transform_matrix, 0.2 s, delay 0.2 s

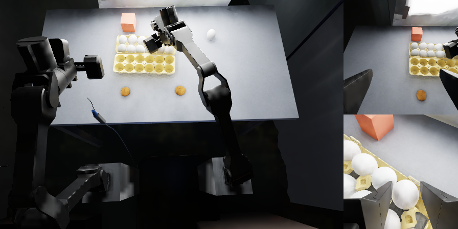R 604 5 56, 59 35 -73, 52 -86 0, 37. L 350 249 295, 79 -1 -61, -2 -100 0, 86. Camera -10 -16 841, 30 -2 -95, -5 -100 0
right matrix: 0.623 0.517 0.586 0.604 0.380 -0.856 0.352 0.005 0.684 0.003 -0.730 0.056; gripper: 0.037
left matrix: 0.614 -0.017 0.789 0.350 -0.009 -1.000 -0.014 0.249 0.789 0.001 -0.614 0.295; gripper: 0.086

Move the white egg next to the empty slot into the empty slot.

right matrix: 0.625 0.520 0.582 0.603 0.381 -0.854 0.354 0.006 0.682 0.000 -0.732 0.054; gripper: 0.026
left matrix: 0.613 -0.017 0.790 0.350 -0.009 -1.000 -0.015 0.249 0.790 0.002 -0.613 0.295
